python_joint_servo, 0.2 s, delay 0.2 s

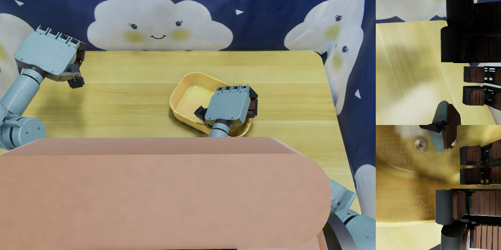R joints 132 -115 -144 -36 -71 71 66, 460 -168 19, -7 -43 -90, -76 61 -23, 19, tips -71 -79 103, -72 -106 108, -50 -118 107, -14 -82 62, 5 -92 52. L joints -31 104 -118 121 -12 -87 32, 507 273 166, 2 16 -99, 100 8 3, 20, tips -72 82 101, -70 109 105, -48 122 106, -12 82 60, 8 91 52. Camera 8 -14 846, 44 -2 -90, -1 -100 1
right.servo_j([2.299, -2.000, -2.515, -0.635, -1.240, 1.235, 1.149])
right.gripper.move(0.019)
right.move_thumb(-0.071, -0.079, 0.103)
right.move_index(-0.072, -0.106, 0.108)
right.move_middle(-0.050, -0.118, 0.107)
right.move_ring(-0.014, -0.082, 0.062)
right.move_little(0.005, -0.092, 0.052)
left.servo_j([-0.545, 1.819, -2.058, 2.104, -0.211, -1.517, 0.566])
left.gripper.move(0.020)
left.move_thumb(-0.072, 0.082, 0.101)
left.move_index(-0.070, 0.109, 0.105)
left.move_middle(-0.048, 0.122, 0.106)
left.move_ring(-0.012, 0.082, 0.060)
left.move_little(0.008, 0.091, 0.052)

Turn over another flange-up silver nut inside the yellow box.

right.servo_j([2.299, -2.006, -2.525, -0.613, -1.243, 1.236, 1.173])
right.gripper.move(0.022)
right.move_thumb(-0.071, -0.079, 0.102)
right.move_little(0.005, -0.092, 0.053)
left.gripper.move(0.021)
left.move_thumb(-0.072, 0.082, 0.100)
